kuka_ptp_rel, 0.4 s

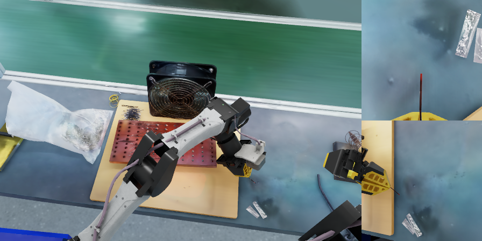R joints -49 99 96 -90 -40 -42, 279 -385 226, 47 46 -76, 0 -86 -52, 94. L joints -39 151 136 -74 45 80, 320 -181 49, -43 -56 -71, -85 52 11, 0. Camera -116 -44 968, 54 7 -84, 13 -99 0

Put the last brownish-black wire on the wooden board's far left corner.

L: PTP_REL {A1 0.82, A2 0.14, A3 -0.01, A4 -2.36, A5 -0.43, A6 1.36}
